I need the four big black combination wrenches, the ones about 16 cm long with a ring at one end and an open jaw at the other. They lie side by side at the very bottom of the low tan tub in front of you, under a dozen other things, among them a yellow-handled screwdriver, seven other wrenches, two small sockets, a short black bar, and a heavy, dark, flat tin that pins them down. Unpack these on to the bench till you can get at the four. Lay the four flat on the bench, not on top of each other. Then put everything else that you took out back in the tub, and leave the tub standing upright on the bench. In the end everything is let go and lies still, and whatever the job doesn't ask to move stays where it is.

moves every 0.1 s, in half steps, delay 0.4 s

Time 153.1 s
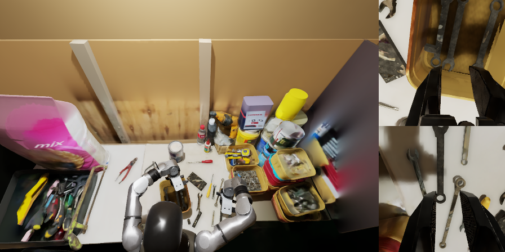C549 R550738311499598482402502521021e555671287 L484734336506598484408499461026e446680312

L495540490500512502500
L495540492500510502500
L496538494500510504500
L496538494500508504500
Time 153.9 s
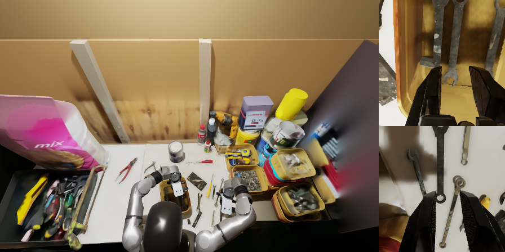C549 R550738311499598482402502521021e555671287 L485744332504598483404499471026e448683312

L495540492500508502500
L493534493500506504500
L494534495
L494536496
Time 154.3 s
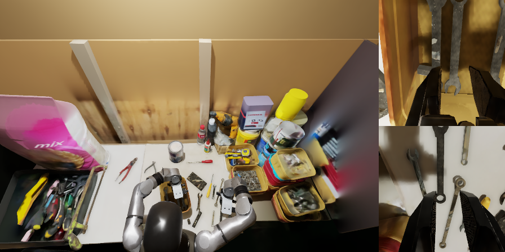C549 R550738311499598482402502521021e555671287 L486751331504598483403500476026e450687312

L496540494
L494540495
L494528496
L494526496
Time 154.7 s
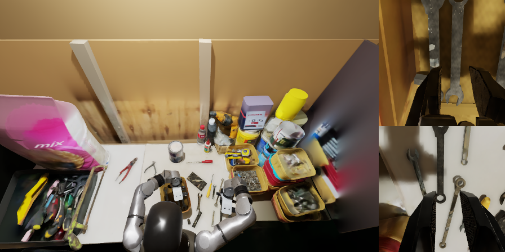C549 R550738311499598482402502521021e555671287 L486756330503598483402499478026e451690312

L494526496
L494528495
L494524496
L494518496
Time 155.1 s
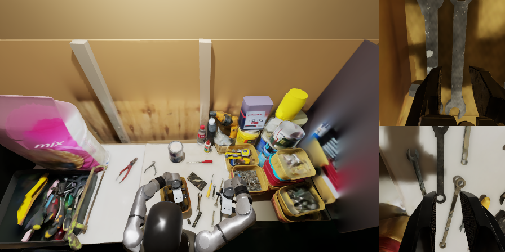C549 R550738311499598482402502521021e555671287 L486760329503598483403499478026e452693312

L494512496
L492508497500502502480
L494508496500502502480
L494508495500502502490
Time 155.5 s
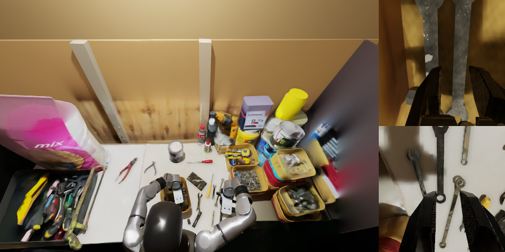C549 R550738311499598482402502521021e555671287 L486763329503598483403499478026e453695311

L494508496500502504494
L496508494498502502494
L494506496498502502494
L496494496
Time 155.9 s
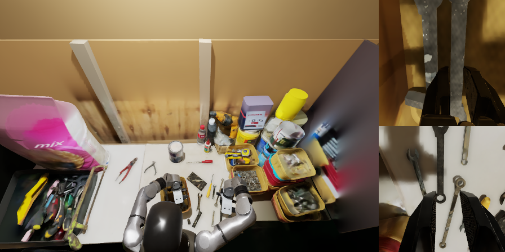C549 R550738311499598482402502521021e555671287 L486763329504599483403500478013e453695311

L496482496
L496472496
L502462502
L508458501
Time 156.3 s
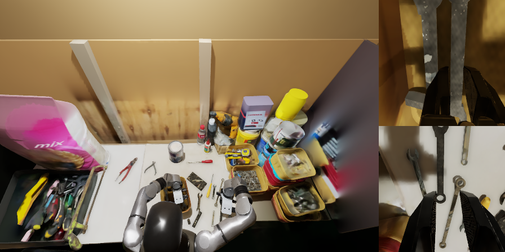C549 R550738311499598482402502521021e555671287 L486763329503599483402500478013e453695311

L510458501
L510458501
L510458501
L510456501
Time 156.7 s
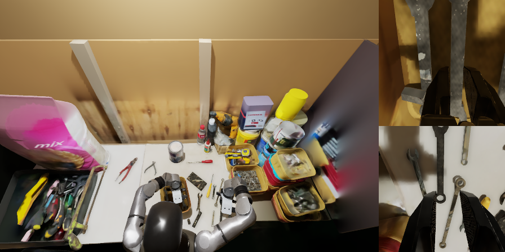C549 R550738311499598482402502521021e555671287 L484760329501599483402497479013e451692312

L510456501
L510458501
L510458501
L508456501
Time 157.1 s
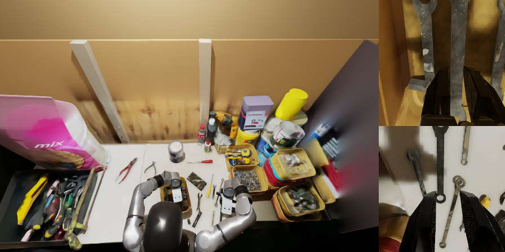C549 R550738311499598482402502521021e555671287 L484754329501598483402497479013e449688312

L508456501
L510456499
L510456501
L510462501
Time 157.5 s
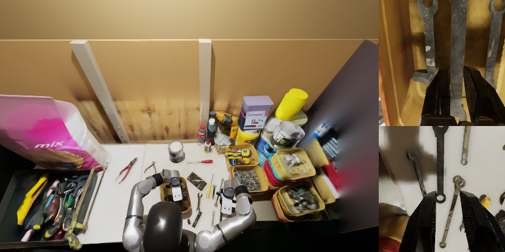C549 R550738311499598482402502521021e555671287 L484749329500598483402497479013e448684312

L510474501
L510484501
L508486503
L508486503
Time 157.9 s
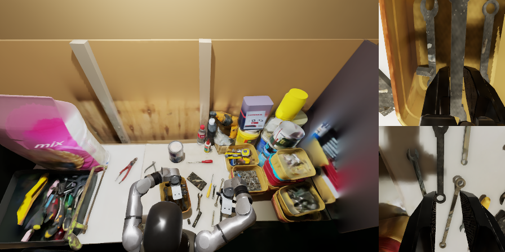C549 R550738311499598482402502521021e555671287 L484742329500598482402497479013e447681312

L508486503
L510486503
L508490503
L504494502
hold
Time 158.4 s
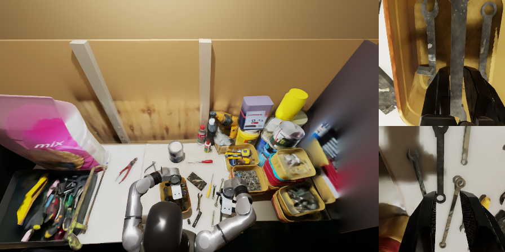C549 R550738311499598482402502521021e555671287 L484741328501598482402497479013e447680312

hold
hold
hold
L488500499
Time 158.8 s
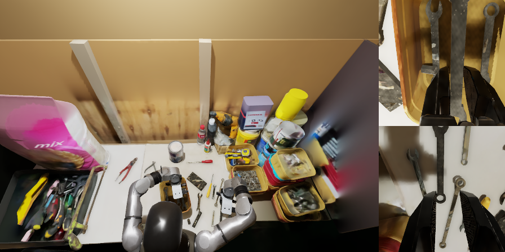C549 R550738311499598482402502521021e555671287 L485740329502598483402498479013e446679312

L476500498
L467502493
L465504491500506504490
L473506492500506504490
L473504494
L469504494
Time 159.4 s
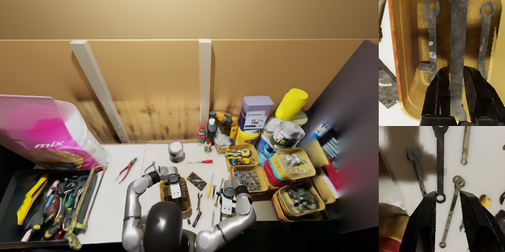C549 R550738311499598482402502521021e555671287 L483739329503598482403499477013e444679312

L463504493
L465506491
L465506491500506502490
L465504491500506502490
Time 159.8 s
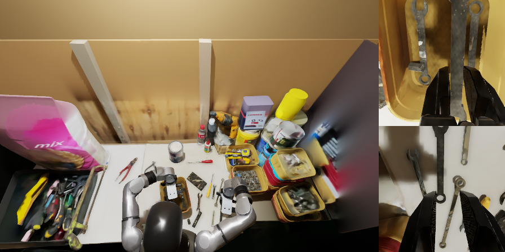C549 R550738311499598482402502521021e555671287 L478739328503598483402499479013e440678311

L465504491
L473504492
L473506492
L469506492
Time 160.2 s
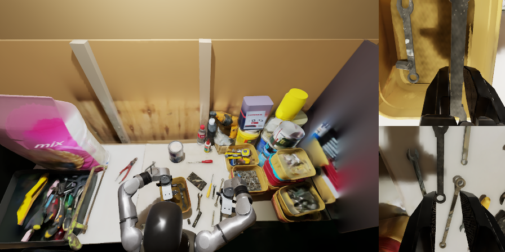C549 R550738311499598482402502521021e555671287 L472739327502598483402499479013e435677310

L463506491500504502490
L465506489498506502490
L465506489498506502490
L465506489498506502490
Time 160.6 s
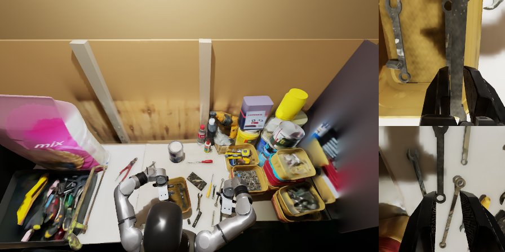C549 R550738311499598482402502521021e555671287 L466739327502599483402499480013e431676308

L463508489
L471508488
L471510488
L469512488
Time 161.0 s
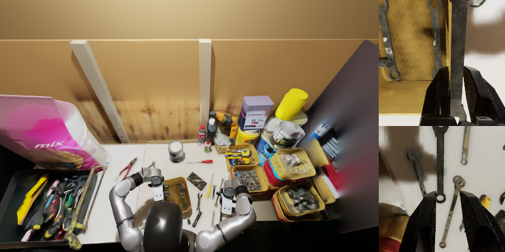C549 R550738311499598482402502521021e555671287 L461739326502599484402499481013e427675306

L463514487
L463514487496504502490
L463512487496506502490
L463512487496506502490
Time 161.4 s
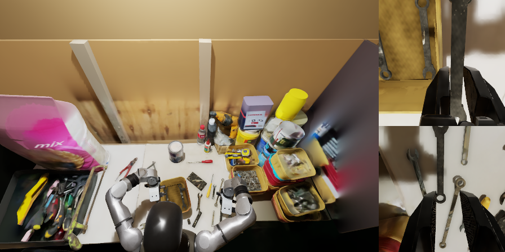C549 R550738311499598482402502521021e555671287 L456739325502599484402499482013e424675304

L461512489
L471512490
L471516490
L469520490
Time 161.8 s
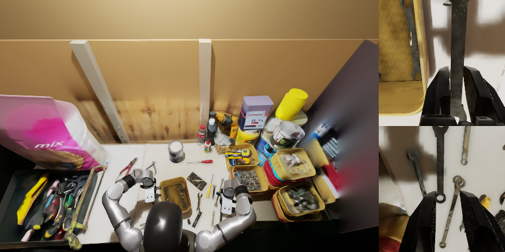C549 R550738311499598482402502521021e555671287 L451740324502599484401499484013e421675303

L463522489498502504490
L465522489
L463522489
L467520489496504502490
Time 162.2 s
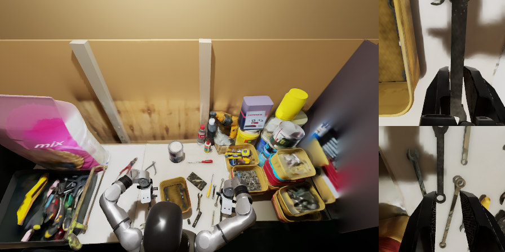C549 R550738311499598482402502521021e555671287 L445741323502599484401499484013e419676301

L471526490
L477530492
L479534494
L479536494498504502490
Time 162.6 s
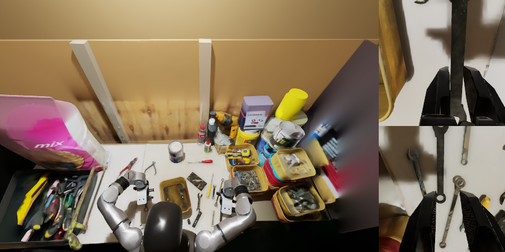C549 R550738311499598482402502521021e555671287 L441743323501599484401499485013e417677300

L483534493
L488534495
L492536495
L494538495
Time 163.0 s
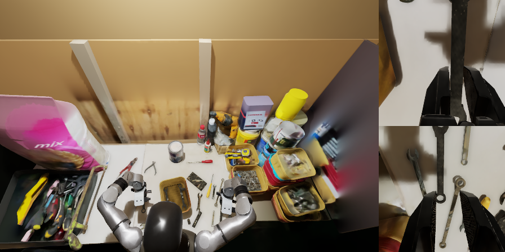C549 R550738311499598482402502521021e555671287 L437748322501599483401499486013e416679299

L494540496
L496540496
L494534495
L494534495
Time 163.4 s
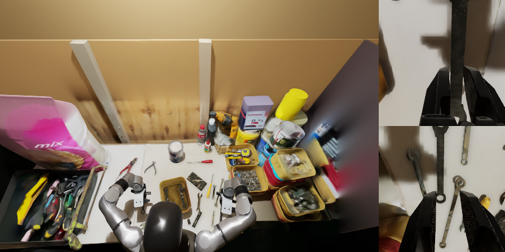C549 R550738311499598482402502521021e555671287 L436753322501599483401499487013e417682300

L494536495
L494534495
L494526495
L494518495
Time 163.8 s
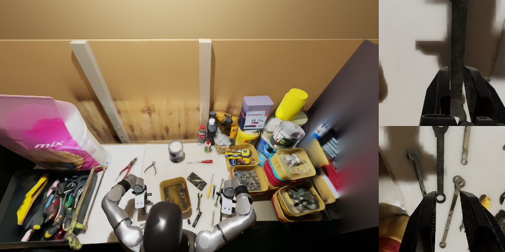C549 R550738311499598482402502521021e555671287 L436759322501599483401499487013e418686301

L495512492
L493510493
L495508490498502502514
L495508490498502502509
